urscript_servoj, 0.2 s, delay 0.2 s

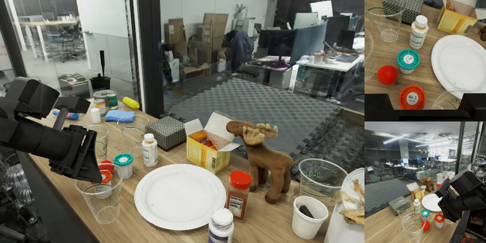R joints 18 106 71 -9 17 -2, 459 94 80, 74 -7 -67, 11 -97 23, 33. Camera 301 -334 426, 65 62 -45, 69 -72 0
servoj([0.3135, 1.8553, 1.2362, -0.1568, 0.3024, -0.0315])
rq_move(141)

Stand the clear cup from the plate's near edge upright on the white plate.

servoj([0.3142, 1.8591, 1.2500, -0.1687, 0.3092, -0.0245])
rq_move(245)
